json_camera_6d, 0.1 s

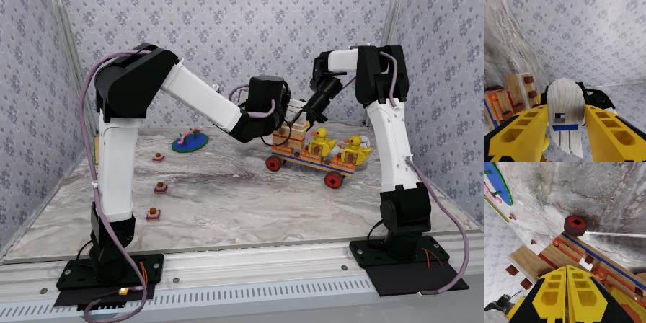R 168 -96 938, -61 77 19, 79 61 6, 0. L 99 -161 829, 27 -41 87, 18 -87 -47, 47. Camera 510, 0 -87 -50
{"right": {"position": [0.168, -0.096, 0.938], "rotation": [0.068, -0.187, 0.980, 0.792, 0.607, 0.061], "gripper": 0.000}, "left": {"position": [0.099, -0.161, 0.829], "rotation": [-0.946, -0.282, 0.163, 0.178, -0.867, -0.466], "gripper": 0.047}}

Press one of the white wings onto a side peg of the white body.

{"right": {"position": [0.168, -0.096, 0.938], "rotation": [0.068, -0.187, 0.980, 0.792, 0.607, 0.061], "gripper": 0.000}, "left": {"position": [0.097, -0.110, 0.853], "rotation": [-0.972, -0.118, 0.204, -0.003, -0.861, -0.509], "gripper": 0.000}}
